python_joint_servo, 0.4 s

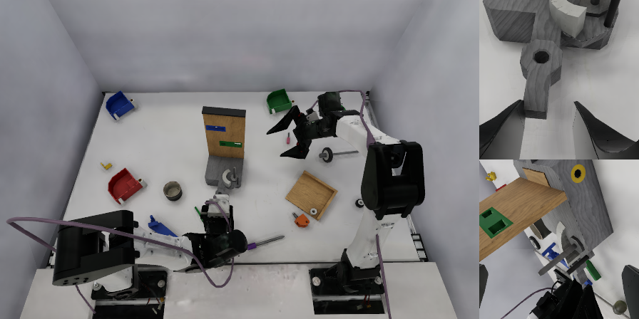R joints 5 111 79 -31 -46 50, 402 -132 130, 27 74 -62, -43 -48 -76, 92. L joints -78 93 29 21 -70 -43, 210 53 66, 97 -4 -23, -4 -100 2, 33. Camera -109 9 852, 53 -2 -85, -2 -100 1
right.servo_j([0.080, 1.930, 1.387, -0.543, -0.797, 0.875])
right.gripper.move(0.092)
left.servo_j([-1.370, 1.629, 0.511, 0.360, -1.226, -0.746])
left.gripper.move(0.033)

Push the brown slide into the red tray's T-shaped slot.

right.gripper.move(0.093)
left.servo_j([-1.448, 1.452, 0.674, -0.217, -1.056, -0.943])
